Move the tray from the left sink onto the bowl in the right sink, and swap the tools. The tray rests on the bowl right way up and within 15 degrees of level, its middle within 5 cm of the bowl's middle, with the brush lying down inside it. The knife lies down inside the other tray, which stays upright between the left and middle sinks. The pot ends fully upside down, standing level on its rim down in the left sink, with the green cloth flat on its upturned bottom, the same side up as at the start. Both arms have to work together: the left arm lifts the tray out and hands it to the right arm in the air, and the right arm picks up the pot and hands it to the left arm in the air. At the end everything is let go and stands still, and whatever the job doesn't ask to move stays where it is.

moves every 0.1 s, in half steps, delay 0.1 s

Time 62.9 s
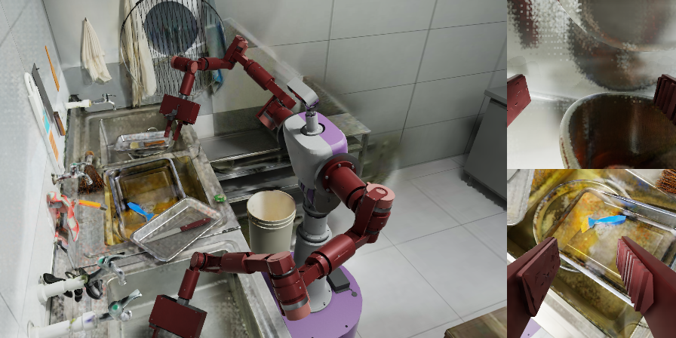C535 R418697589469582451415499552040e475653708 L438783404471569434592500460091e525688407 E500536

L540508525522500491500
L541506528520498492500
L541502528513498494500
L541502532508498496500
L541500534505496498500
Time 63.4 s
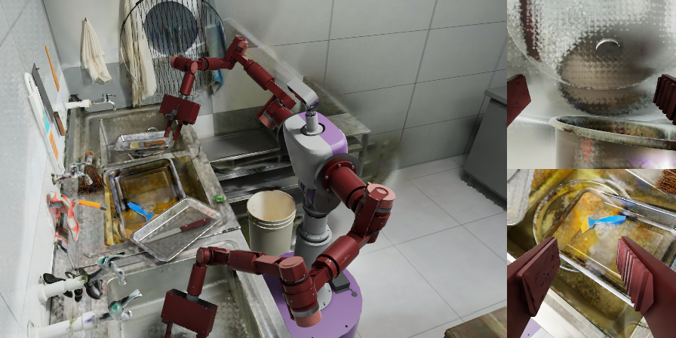C535 R418697589469582451415499552040e475653708 L449785412477581446592500461091e531686401 E500536

L541500534
L534500530503498499500
L528500523
L515500512
L503500503
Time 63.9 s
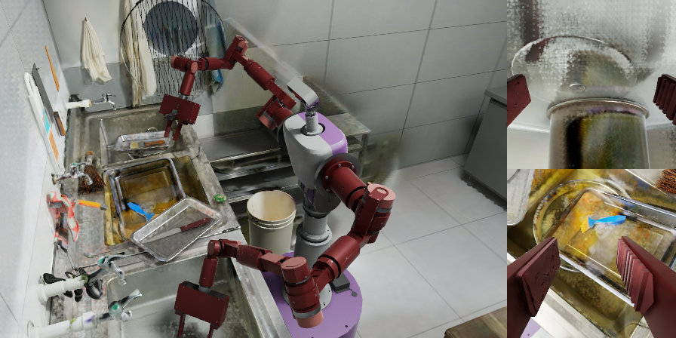C535 R418697589469582451415499552040e475653708 L458785419479583448593500463091e532685400 E500536

hold
hold
L507482498504500500500
L513464499505502498500
L523434496508508496500
L529416496510510495500
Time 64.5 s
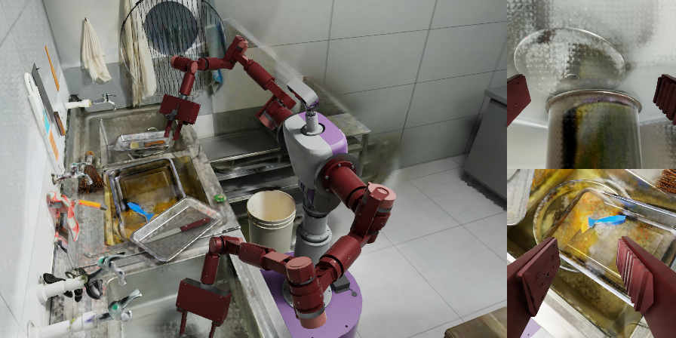C535 R418697589469582451415499552040e475653708 L460779419479585451592500461091e536682397 E500536

L534398493513510494500
L539388493515512493500
L537384497515512495500e573468465
L536382507512514496500e565474473
L524394539509518499500
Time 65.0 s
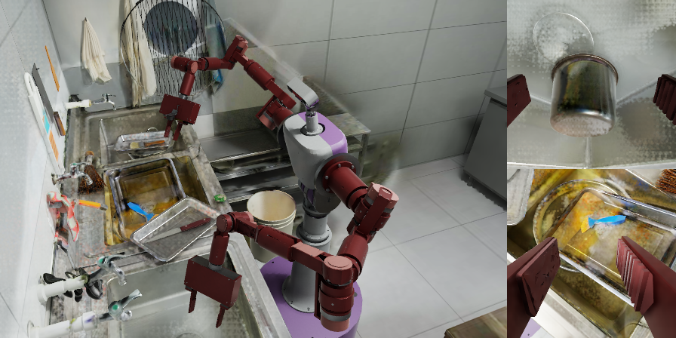C535 R418697589469582451415499552040e475653708 L470751419480591464587500450091e552671389 E500536

L516406566506524500500
L502428592499528502500
L490448607495526507500
L487460615493526506500e444478541
L487464615493526506500e438482547
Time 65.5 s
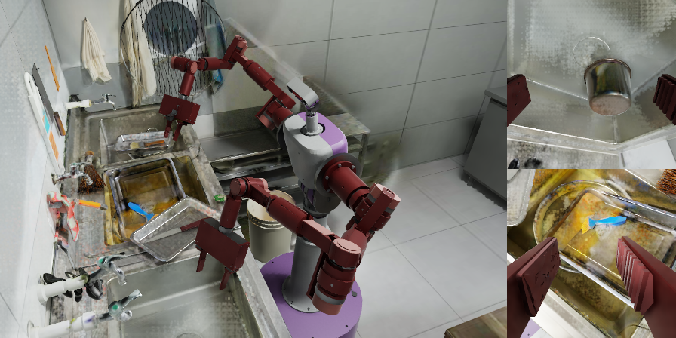C535 R417697588469582451414499552040e474653708 L472731440471591471574502432091e552661393 E500536

L487470621496528505500
L489474620495528502500
L491478621496526500500
L494482619498524499500
L497486623500524496500e441490572
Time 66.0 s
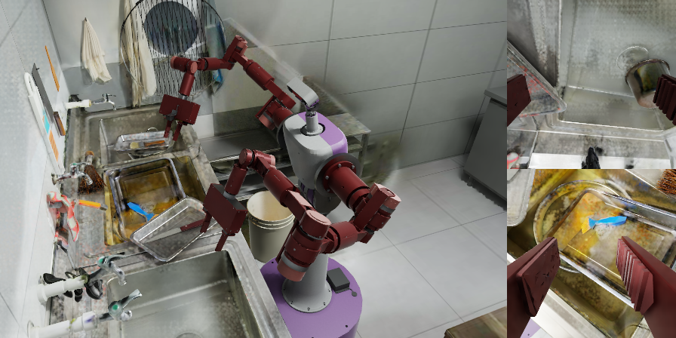C535 R417697588469582451414499552040e474653708 L469724472462589476555501416091e536654409 E500536

L499492623500524494500e440496576
L502498625503522493500
L503498623503522493500
L502500625502522490500
L505504624502520488500
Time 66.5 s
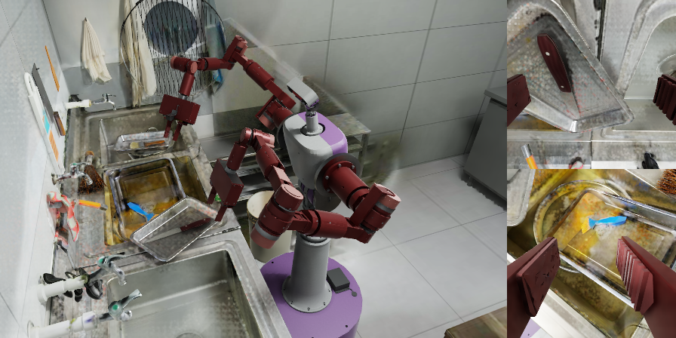C535 R417697588469582451414499552040e474653708 L469721505463592485536500407091e523651430 E500536

L507504624504520489500
L507506624504522489500
L506508622503520486500
L508508622503520486500
L507526596504516491500
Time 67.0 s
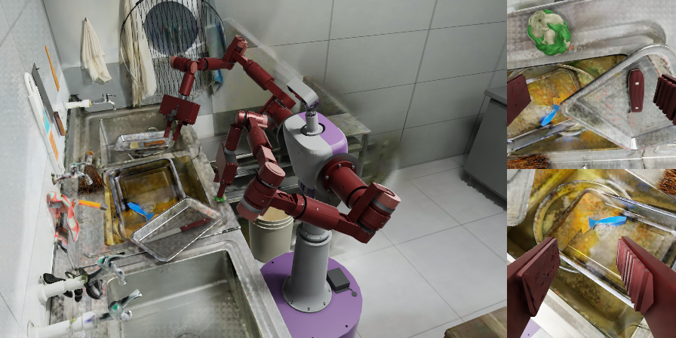C535 R417697588469582451414499552040e474653708 L470722538472596495518500402091e514651453 E500536

L504544568502510494500
L503542531501506496493
L502536507501502498493
L500520500
L502506501
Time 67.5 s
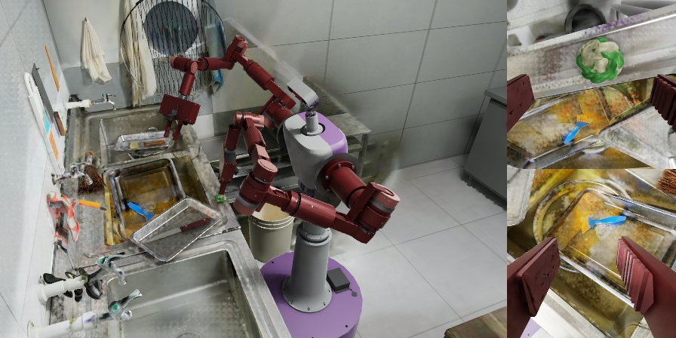C535 R417697588469582451415499552040e474653708 L471731550476597499511501401085e510656463 E500536

hold
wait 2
L495516496
L492534493
L492544493498502499500
L494546493
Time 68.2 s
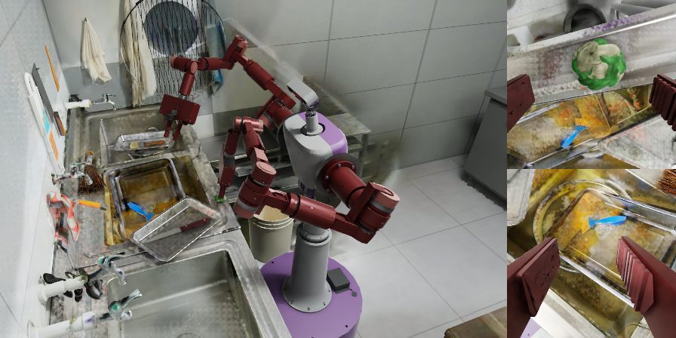C535 R417697588469582451415499552040e474653708 L470736550476597499510501401085e509658463 E500536

L497536497
L501524498
L501516498
L500512500
L500506500500500500460
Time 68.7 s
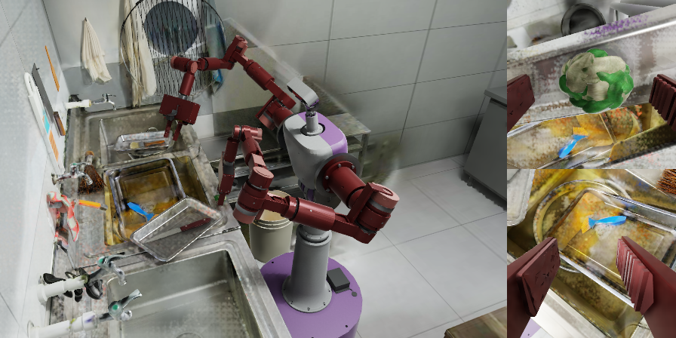C535 R417697588469582451415499552040e474653708 L470743549476597498510500400085e508662462 E500536

L500502500499500502460
L500500500500500500473
L500500500500500500486
L500500500500500500494
L500500500500500500494
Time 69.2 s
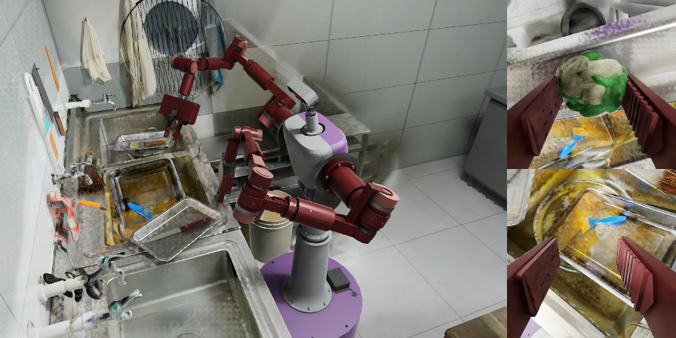C535 R417697588469582451415499552040e474653708 L470744549476597498510500400043e508661462 E500536

L500500500500500500494
L500500500500500500504
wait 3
L500480500
L500458500
L500430496
L498410489
L493424444500490500500
L491446405500482500500
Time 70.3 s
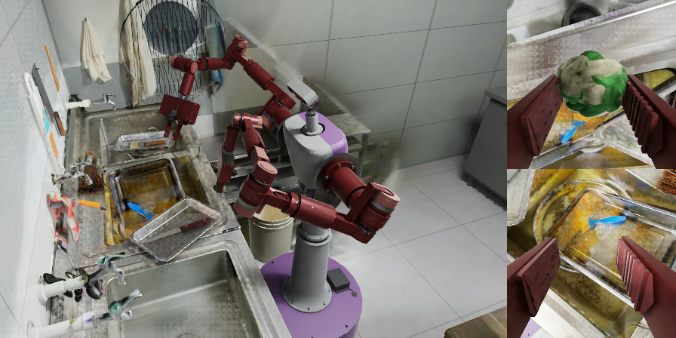C535 R417697588469582451415499552040e474653708 L469728546476597498511500401043e510656459 E500536

L486474382500480500500
L486496376502480501500
L486502376502478501500
L486504376500478500500
L488504376500480500500
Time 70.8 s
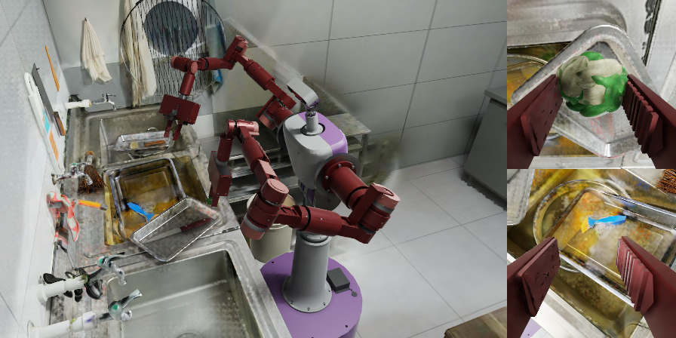C535 R418697589469582451415499552040e475653708 L466723515477597494529501404042e517655436 E500536

L489504374500480500500
L488504372500478500500
L486504376500480500500
L488504376500480500500
L490506372500478500500
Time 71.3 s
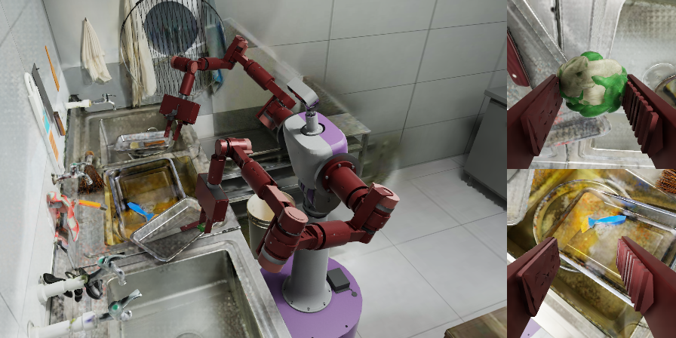C535 R418697589469582451415499552040e475653708 L463724481478597489547501412042e528660414 E500536

L489506374502480501500
L489504374502480501500
L488506376500480500500
L488508376500480500500
L486512377500482500500
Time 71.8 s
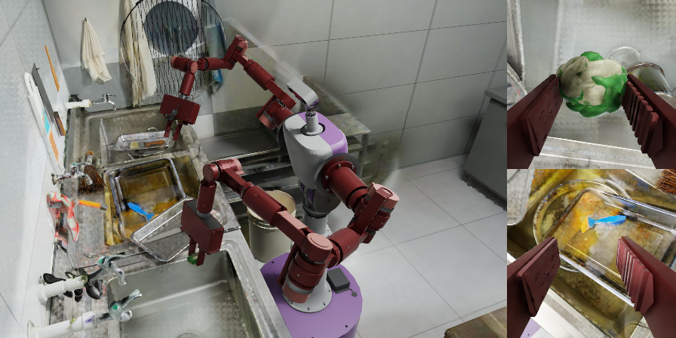C535 R418697589469582451415499552040e475653708 L459726448480597486562501422042e540666398 E500536

L483518379500484500500
L480526382501488498500
L475532382501490498500
L470542384500492500500
L469548393
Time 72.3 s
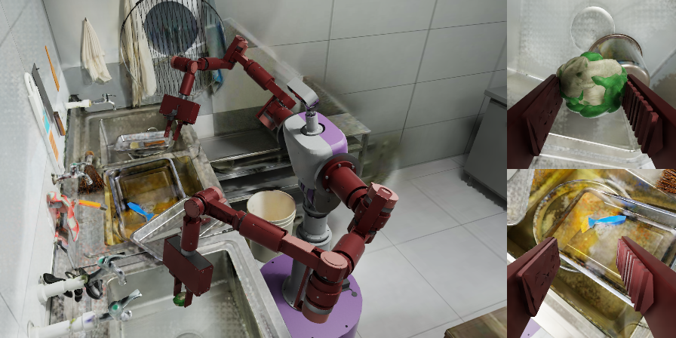C535 R418697589469582451415499552040e475653708 L453732415483597483571500429042e548672391 E500536

L473544407
L477540419
L482528444
L489518466
L495508483
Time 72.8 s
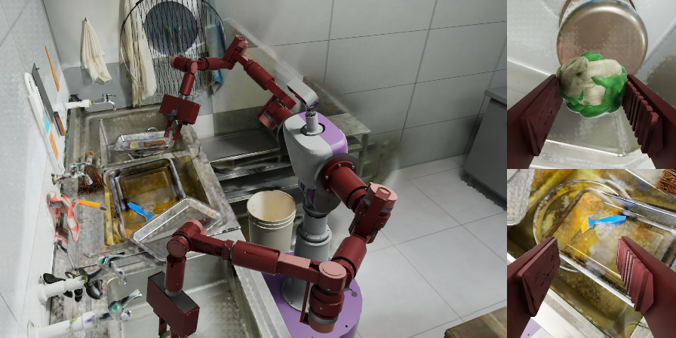C535 R418697589469582451415499552040e475653708 L447742394483597483572500431042e548678389 E500536

L499502497
hold
hold
L503520497
L505538493
L507552492
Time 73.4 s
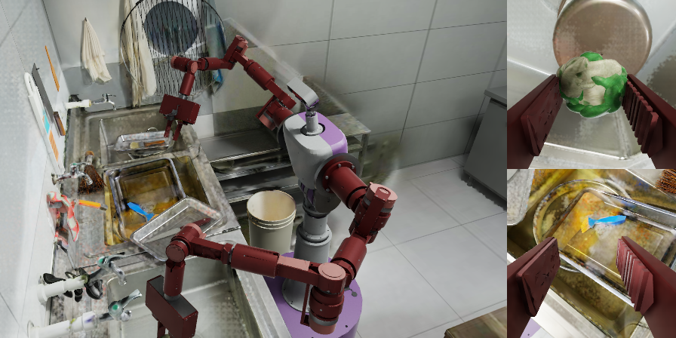C535 R418697589469582451415499552040e475653708 L447745392483597483572501430042e549679389 E500536

L509558493
L507544494
L503528497
L500518500
L500512500
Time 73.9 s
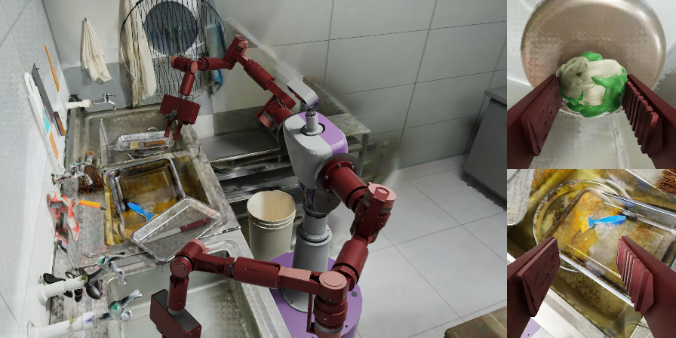C535 R418697589469582451415499552040e475653708 L448756391483597483572500430042e550684387 E500536

L502508501502500501530
L500502500502502501530
L500500500500500500512
hold
hold
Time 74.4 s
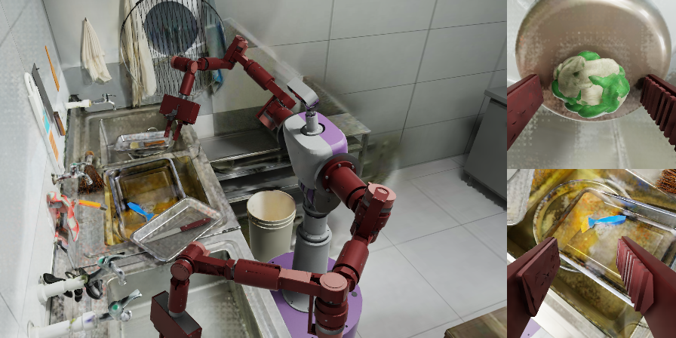C535 R418697589469582451415499552040e475653708 L448757391483597483571501430072e551684387 E500536

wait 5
L504480501
L507460505
L515436518
L526420527
L531420531
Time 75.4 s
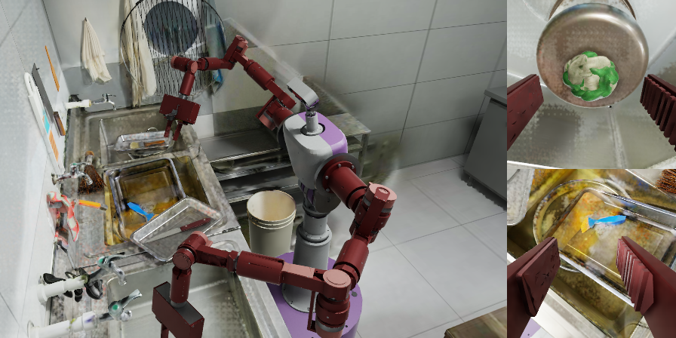C535 R418697589469582451415499552040e475653708 L451748393483597483572500430072e552681387 E500536

L532430533
L526450527
L517466517
L508482507
hold
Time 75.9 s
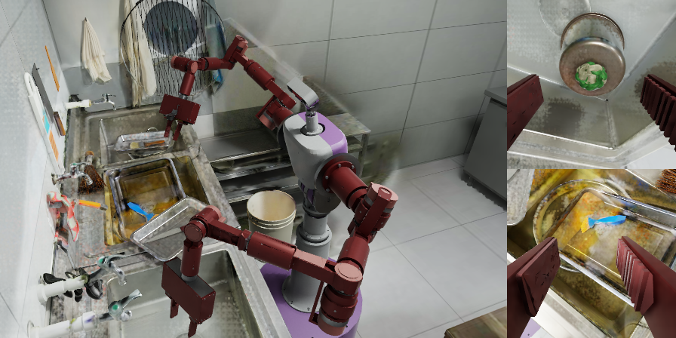C535 R418697589469582451415499552040e475653708 L457734400483597483571501430072e555675386 E500536

hold
hold
hold
hold
hold
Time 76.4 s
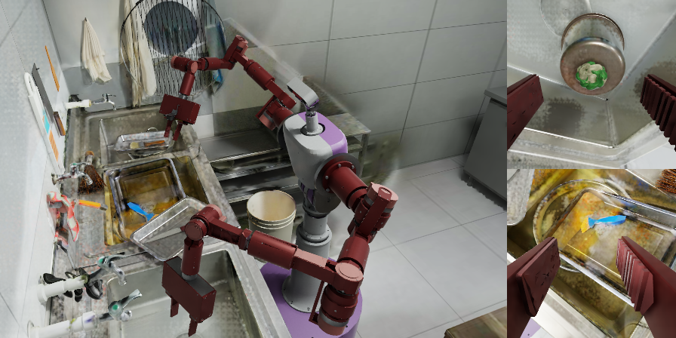C535 R418697589469582451415499552040e475653708 L457733400483597483571501430072e556675386 E500536

hold
hold
hold
hold
hold
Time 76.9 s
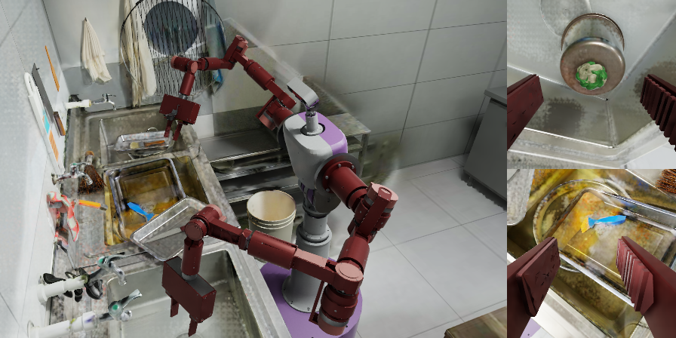C535 R418697589469582451415499552040e475653708 L457733400483597483571501430072e556675386 E500536

hold
hold
hold
hold
hold
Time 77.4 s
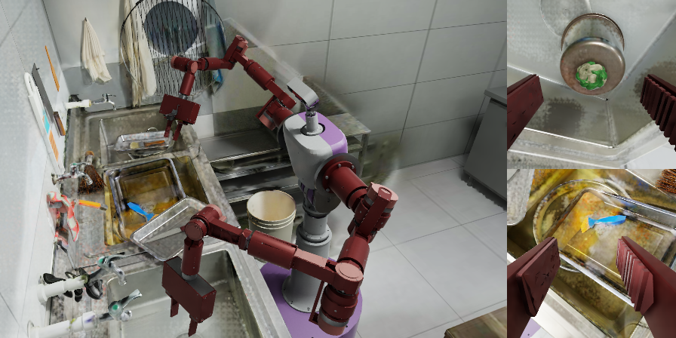C535 R418697589469582451415499552040e475653708 L457733400483597483571501430072e556675386 E500536

done
